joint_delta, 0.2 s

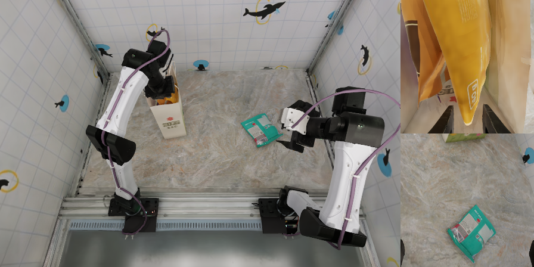R joints -13 60 91 -94 -39 -87, 182 -237 349, 49 53 -69, 87 -26 42, 96. L joints -24 110 128 -91 -1 -28, 365 159 277, 28 -9 -96, 10 -99 13, 22. Camera -174 0 943, 49 3 -87, 1 -100 -3

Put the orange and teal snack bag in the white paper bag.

R500500500500500500501 L498497502499496500501
